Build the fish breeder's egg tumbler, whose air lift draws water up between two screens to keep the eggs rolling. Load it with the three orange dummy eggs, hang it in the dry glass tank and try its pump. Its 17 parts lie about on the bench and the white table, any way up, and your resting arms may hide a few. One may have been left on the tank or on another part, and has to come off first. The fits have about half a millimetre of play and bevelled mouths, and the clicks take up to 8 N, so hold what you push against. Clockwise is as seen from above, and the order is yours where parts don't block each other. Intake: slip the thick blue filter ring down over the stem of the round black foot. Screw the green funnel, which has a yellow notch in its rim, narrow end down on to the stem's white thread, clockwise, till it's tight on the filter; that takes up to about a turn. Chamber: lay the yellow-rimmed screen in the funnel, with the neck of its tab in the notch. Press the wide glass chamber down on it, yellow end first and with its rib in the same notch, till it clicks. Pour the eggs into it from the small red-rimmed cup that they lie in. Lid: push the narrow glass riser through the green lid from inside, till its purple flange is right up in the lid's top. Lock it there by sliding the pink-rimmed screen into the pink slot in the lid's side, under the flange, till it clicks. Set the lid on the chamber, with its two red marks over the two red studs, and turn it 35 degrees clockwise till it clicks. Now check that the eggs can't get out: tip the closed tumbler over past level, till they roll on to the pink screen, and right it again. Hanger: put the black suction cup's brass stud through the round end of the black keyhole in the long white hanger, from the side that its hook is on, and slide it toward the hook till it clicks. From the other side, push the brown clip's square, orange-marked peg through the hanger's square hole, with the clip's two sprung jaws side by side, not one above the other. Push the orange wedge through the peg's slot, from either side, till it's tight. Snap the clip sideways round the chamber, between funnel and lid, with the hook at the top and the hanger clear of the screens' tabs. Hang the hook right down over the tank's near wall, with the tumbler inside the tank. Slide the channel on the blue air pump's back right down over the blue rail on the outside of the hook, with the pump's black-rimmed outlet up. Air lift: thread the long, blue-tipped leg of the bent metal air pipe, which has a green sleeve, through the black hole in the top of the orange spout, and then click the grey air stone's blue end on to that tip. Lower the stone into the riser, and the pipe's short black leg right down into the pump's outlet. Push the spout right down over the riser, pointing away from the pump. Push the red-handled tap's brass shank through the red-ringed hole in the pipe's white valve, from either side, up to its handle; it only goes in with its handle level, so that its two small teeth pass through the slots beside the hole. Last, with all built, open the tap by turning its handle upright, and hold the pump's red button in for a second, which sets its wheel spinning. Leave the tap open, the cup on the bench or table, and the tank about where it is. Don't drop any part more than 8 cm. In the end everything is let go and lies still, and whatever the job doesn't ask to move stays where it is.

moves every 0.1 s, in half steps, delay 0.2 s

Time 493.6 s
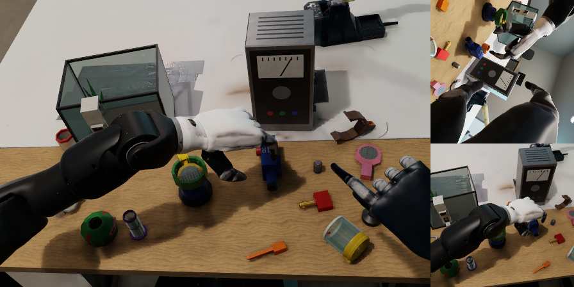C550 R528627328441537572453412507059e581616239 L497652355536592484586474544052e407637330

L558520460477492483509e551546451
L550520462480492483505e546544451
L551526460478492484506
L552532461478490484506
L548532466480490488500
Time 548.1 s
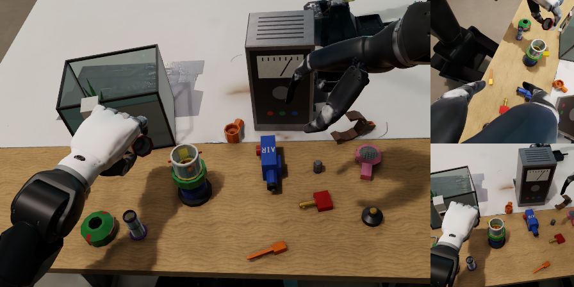C550 R515613352435572475470506595053e575579287 L443646367524587543542451576035e390660300

L437524501483492477490
L446520504488490486490
L445522507488490486490e489508470
L441524508483492477490e489508470
L449522506487492484490
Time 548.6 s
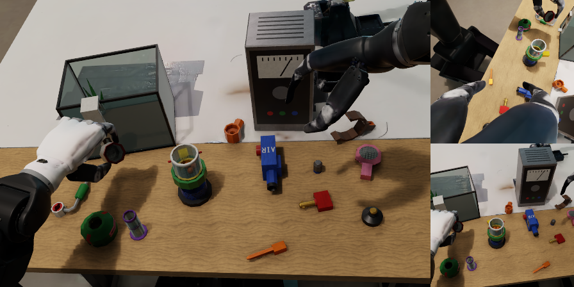C550 R515613352435572475470506595053e575579287 L432650367534587535530454584035e383662293

L448522509487492484490
L441524513484492479490
L446520513488490486490
L447520515488490486490e492500493
L442522519484492479490e490498498
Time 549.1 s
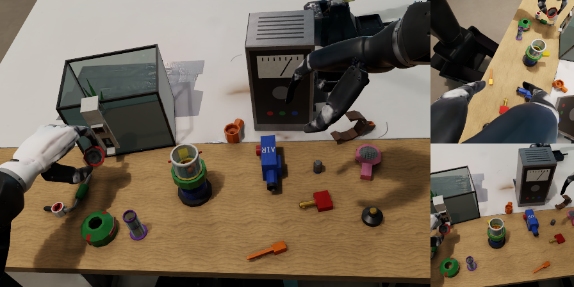C550 R515613352435572475470506595053e575579287 L418655371546585527516462591035e380662290

L450518517487492484490
L449518520487492484490
L446518526484492479490
L450518524487492484490
L451510528490492485490
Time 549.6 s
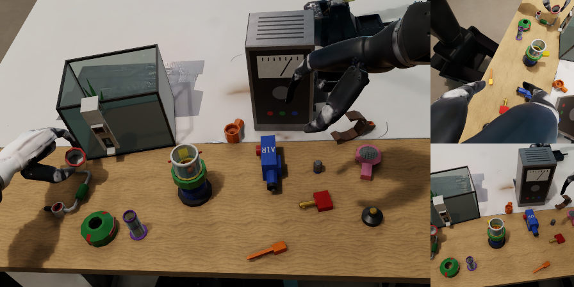C550 R515613352435572475470506595053e575579287 L407660375559579519504474596035e377661290

L446512535489492479490
L451510532489492483490
L451510535490492485490
L452510539490492481490
L452510537489492483490
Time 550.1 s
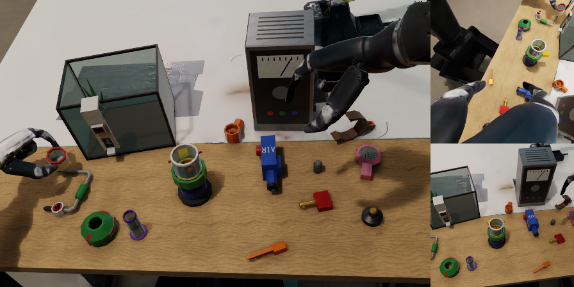C550 R515613352435572475470506595053e575579287 L396664382569571514495485599035e373658295

L461504534493494486490
L470500534493496488490
L476498531494496489490
L479496525498496492490
L483496520499498494490
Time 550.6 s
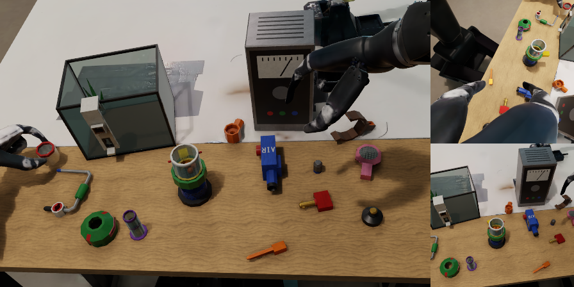C550 R515613352435572475470506595053e575579287 L387668389576564511488496599035e371653302

L488496515499498494490
L490496515500498496490
L490496515502498495490
L489496513502498495490
L489496513500498496490
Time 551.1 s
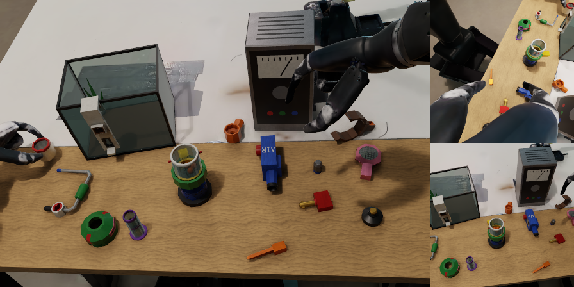C550 R515613352435572475470506595053e575579287 L384669393578561511486500599035e370651305

L490494512
L496492509
L498492505
L499492503
L499494503
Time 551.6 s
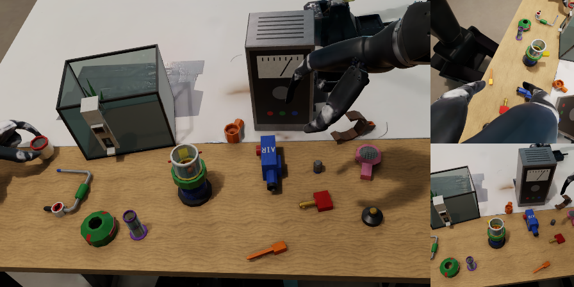C550 R515613352435572475470506595053e575579287 L383669394579560511485501599035e369649307

L499494503
L499496503
hold
hold
hold
